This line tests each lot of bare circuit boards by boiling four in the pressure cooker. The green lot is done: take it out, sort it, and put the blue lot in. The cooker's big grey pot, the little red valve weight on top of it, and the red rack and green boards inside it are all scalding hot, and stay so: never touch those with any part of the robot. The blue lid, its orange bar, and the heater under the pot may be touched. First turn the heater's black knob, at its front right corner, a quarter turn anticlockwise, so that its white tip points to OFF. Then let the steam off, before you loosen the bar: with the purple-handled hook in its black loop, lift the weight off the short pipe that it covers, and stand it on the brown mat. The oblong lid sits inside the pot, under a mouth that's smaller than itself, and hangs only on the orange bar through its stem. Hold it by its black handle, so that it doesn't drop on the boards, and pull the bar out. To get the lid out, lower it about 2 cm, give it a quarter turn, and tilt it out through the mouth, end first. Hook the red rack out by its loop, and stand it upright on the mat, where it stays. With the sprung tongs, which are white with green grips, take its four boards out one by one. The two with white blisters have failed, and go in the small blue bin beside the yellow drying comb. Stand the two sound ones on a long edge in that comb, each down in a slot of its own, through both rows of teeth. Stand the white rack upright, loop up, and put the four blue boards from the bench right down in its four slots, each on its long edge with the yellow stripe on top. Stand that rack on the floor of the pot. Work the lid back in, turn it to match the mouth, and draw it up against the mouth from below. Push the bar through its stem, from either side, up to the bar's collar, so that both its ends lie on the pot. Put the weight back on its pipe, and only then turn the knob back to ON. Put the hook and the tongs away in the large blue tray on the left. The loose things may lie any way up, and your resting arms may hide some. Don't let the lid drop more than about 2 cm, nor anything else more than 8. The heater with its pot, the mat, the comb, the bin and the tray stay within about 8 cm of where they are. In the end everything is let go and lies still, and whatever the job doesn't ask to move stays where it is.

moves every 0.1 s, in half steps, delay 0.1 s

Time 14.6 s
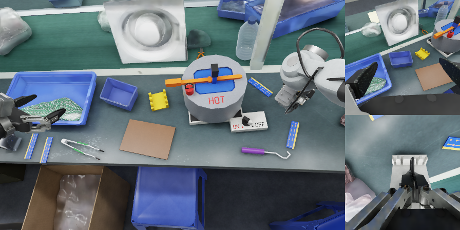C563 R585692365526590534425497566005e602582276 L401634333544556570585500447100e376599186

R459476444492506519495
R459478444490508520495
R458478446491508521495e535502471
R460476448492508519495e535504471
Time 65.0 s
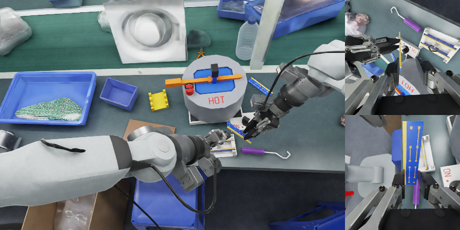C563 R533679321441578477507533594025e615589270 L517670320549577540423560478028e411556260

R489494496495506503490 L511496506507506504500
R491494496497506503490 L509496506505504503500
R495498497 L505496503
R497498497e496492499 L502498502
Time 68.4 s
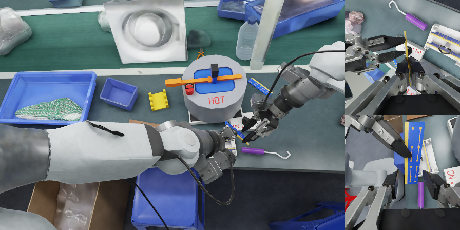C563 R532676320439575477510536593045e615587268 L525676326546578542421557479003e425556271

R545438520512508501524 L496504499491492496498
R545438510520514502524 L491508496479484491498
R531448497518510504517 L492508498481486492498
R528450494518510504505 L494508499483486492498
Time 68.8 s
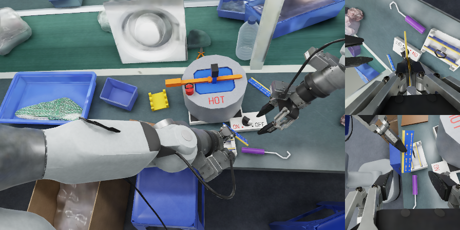C563 R541664323437576487515528595067e621583258 L524677325546580538425558469003e422558271

R534444493522512505500 L493510496479484491498
R529448496520510504500 L493508496481486494498
R511476494508504502500e511490466 L492506498479484491498
R501496496e495486493 L491508496475480491498
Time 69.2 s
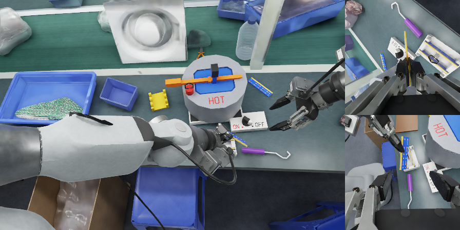C563 R547655322434575501521517596069e628583245 L522679324546583532432556453003e418561272

L487512495472478490498
L489512496472478488498
L488512497472478488498
L487514495472478490498
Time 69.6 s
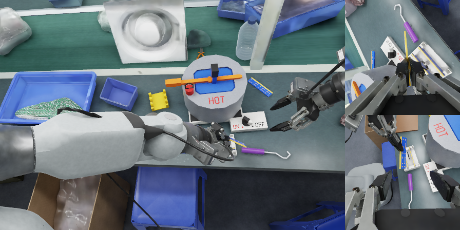C563 R547655322434575501521517596069e628582244 L519682323548585523445549432003e413565274

L486512497472476490498
L486512497472476490498
Re492486498 L486514497472478490498
Re492486498 L484514497472478488498
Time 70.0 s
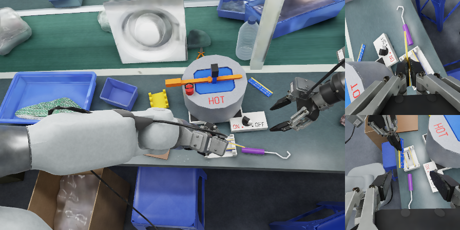C563 R546655322434575501521517596069e628582244 L517685321552585513461537416003e408569274

L484514497472476488498e482518500
L485516495470476489498e485516501
L485516495472478490498
L484514497472478490498
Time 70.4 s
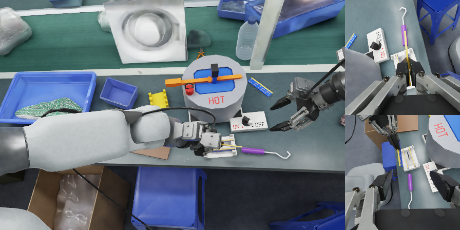C563 R547655322434576501521516596069e627580244 L514688319557582505479521404003e404574275

L483518494470478489498
L484520497472476490498
L488530499481484494498
L494534501490494498498
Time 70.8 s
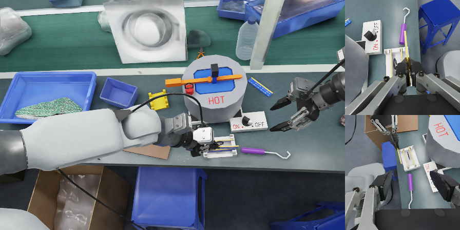C563 R547655322434575501521517596069e627580244 L511691317563578498495502400003e400579275

L496532501
Re494490499 L498520502
Re494488499 L498516500
L500516502
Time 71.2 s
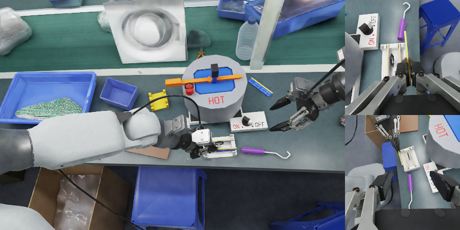C563 R546655322434575501521517596069e626579244 L511696317563577497497499400003e400582277

L500518502
L500516502
L498514502
L498512502
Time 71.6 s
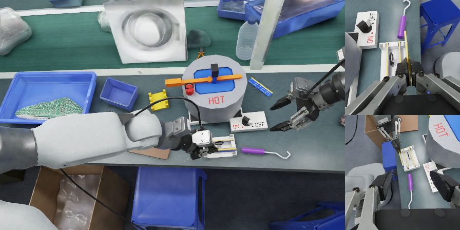C563 R547655322434575501521517596069e626579244 L511699317563577497496499400003e400583279

L500512502
L500510502
L498508500
L498504502
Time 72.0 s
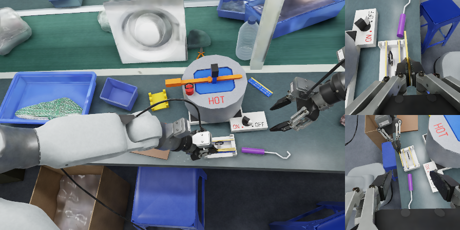C563 R547655322434575501521517596069e626579244 L511701317563577497497499400003e401584280

hold
hold
hold
R510516521502508500490 L502508502
R520534541504516499490 L503516505498500500498
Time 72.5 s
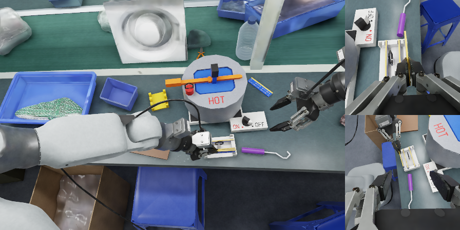C563 R547655322434575501521517596069e626579244 L511701317563577497496499400003e401584280

R524546548503520497493 L502522502
R523546548501520496500 L502524502
R523544548500520498500 L504516501
R523546546500520498500 L508508502
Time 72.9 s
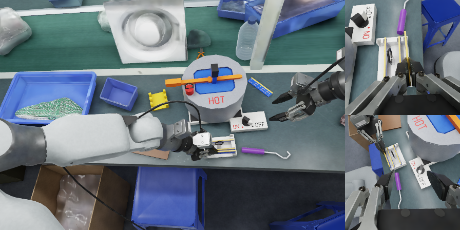C563 R551662333437576514535512593060e627581247 L511705317564577496497498400003e402586282

R525548546501520496500 L506508501500500500508
R524548548501520496500 L504510501
R523546548501520496500 L502512500
R523546546503520497500 L500514502
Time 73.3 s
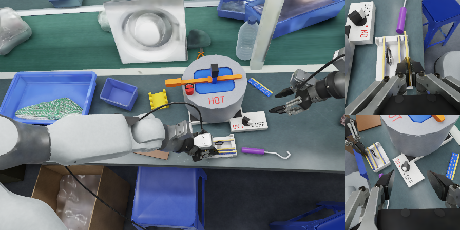C563 R555671343441577524548510587060e626584250 L512707317564577496497498400003e403587284

R521544547502518498500 L498514502
R521544547500518498500 L498516502
R522544550503520497500 L498510500500500500514
R521544547503520497500 L498506500500500500507
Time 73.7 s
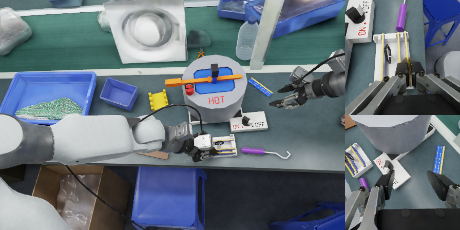C563 R559680353447578534560506580060e625587255 L512709317564577496497498400004e404588285

R519546545500518498500
R521546547503518497500
R521542547503518497500 L500476502
R513534535500514498500 L500458502
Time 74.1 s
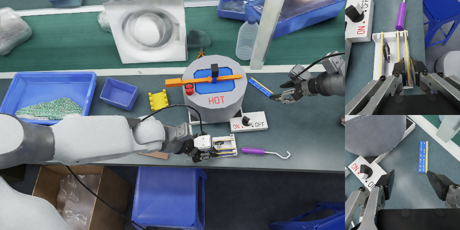C563 R563688363454578543571503570060e624591259 L511709317564577496497498400011e403588284

R510526531502512498500 L502452500
R506516518502506500500 L502470498
R504514511500504500500 L502476498
R505514515500506500500e491500512 L503476497
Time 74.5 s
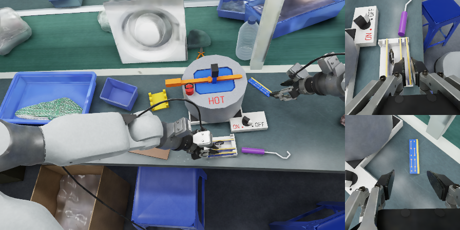C563 R566693369458578547576501565060e623593263 L511703318564577497497498400011e402585281

R503514515500506500500 L504474499e502480490
R506516509 L502478498e504482491
R507514508500504498500 L500484498
R505512507 L501488496
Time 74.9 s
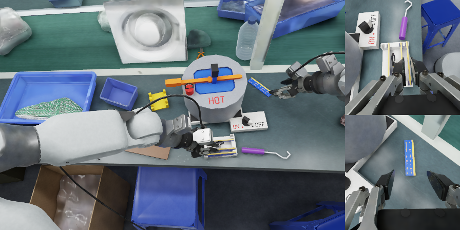C563 R566695372460578549578501562060e621593265 L512698318564577497497499400011e402582279

R499510504500504500500 L501488496
R501510504 L501486496
R499508504 L500486498
R499506504 L502490498
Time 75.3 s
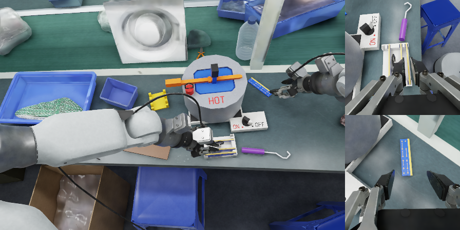C563 R567696373462578550580500560060e621594265 L511696318564577497497498400011e402581278

R498502502 L502494498
L503496497
R496502499 L503496497
R496502499 L503498497
hold
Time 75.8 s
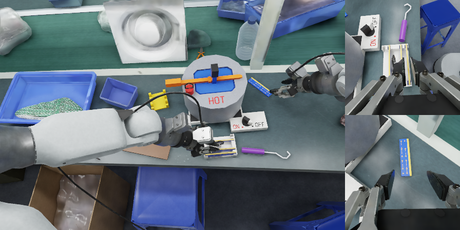C563 R567697374462578550580500560060e621595266 L512695318564577497497498400011e402580278

hold
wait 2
R490518508500498500482
R480534516500494500482
R476546517498492500488
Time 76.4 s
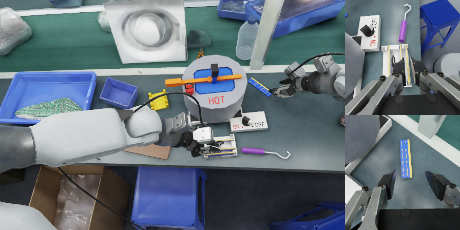C563 R566699375461577550579500562050e620596268 L512695317564577496497498400011e402580278

R479546520500494500500
R483540521
R486538517
R491524514
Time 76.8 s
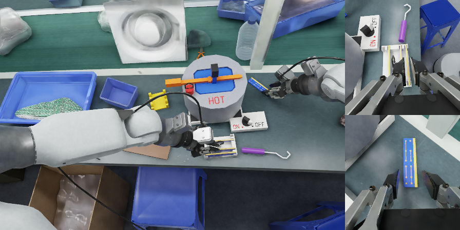C563 R561707379459577548576500565043e615600275 L512695317564577496497498400011e402580278

R496516509
R501506506500500498460
R502504502498500498460
R502504498498500500468
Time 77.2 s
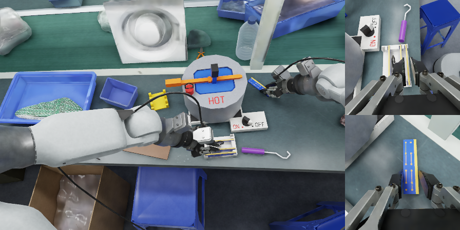C563 R560709380459577548576500565028e613602277 L512695317564577496497498400011e402580278

R505504497498500500475
R505504497500500500475
R505504497500502500475
R504474493 L501486506490498498500
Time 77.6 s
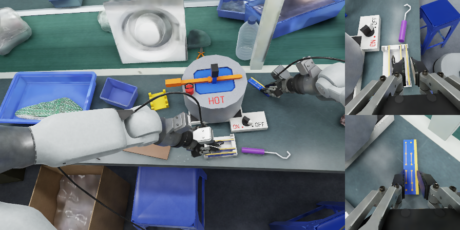C563 R560709381459577548576500565025e613602277 L512695317564577496497498400011e402580278

R503444488500498498490 L503470513478494495500
R499436496 L503470525482492496500
R497450475508494500490e534480458 L504466528480490496517
R499466447513490499490e549486441 L507462524475490495517
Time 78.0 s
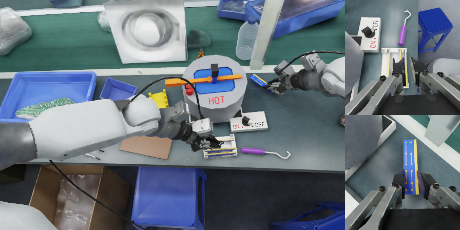C563 R561701379460578549575498566025e616598273 L512691318566574488500484401012e402580278

R496470432514488501490 L507456534473488494513
R489470428515486499490 L505456532471488494500
R493476427515486499490 L505456532473488494500
R491474427515486499490 L505456532473488494500
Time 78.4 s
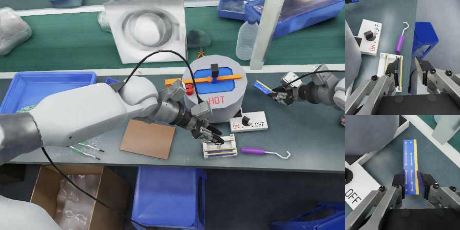C563 R562696366457573553570490571025e626595260 L514682321570567478506463407027e404580280

R493474429515488499490 L505456532471488494500
R491472428516486499490 L505456532471488494500e533488517
R491474428519486498490e545524414 L503476525484492497500e530482511
R492474431519486498490e544534409 L494498517
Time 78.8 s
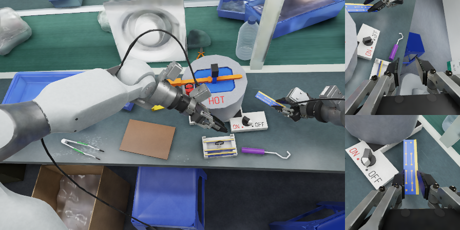C563 R562693353454569556563482575025e633595247 L516673324575558470510444417027e408580283

R486472430521484496490 L495502505
R486470430524484495490
R484468429525484497490 Le516484499
R484468431525484497490 Le518482500
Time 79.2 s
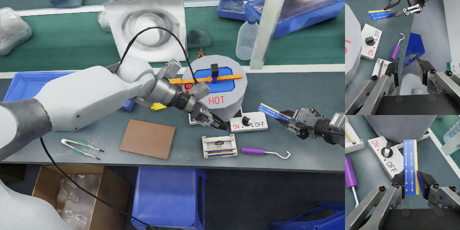C563 R562689338450561562553465577025e641607225 L516673326576558470511444418027e410578283

R482470433528484496490 L498502502
R481468435530484494490
R479472444532484495490
R480470459536484495490
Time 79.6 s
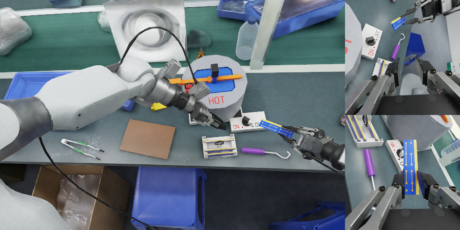C563 R561686324446552566541447574025e643632200 L516673326575559470511444418027e412577283

R481482465536484493490e469558426
R482494470535484491490e472536439 Le516486499
R481498473533484491490 Le518484500
R480498479533486491490
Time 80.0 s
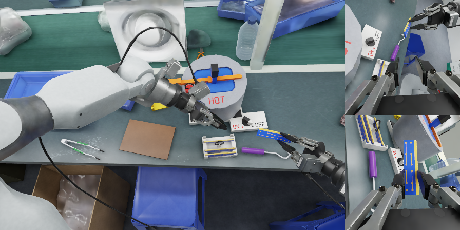C563 R559684318441539571529429564025e637646186 L516673326576558470511444418027e413576283

R469498483531482490490
R458498485528478492490
R447492501514478491490
R437488515500478492490
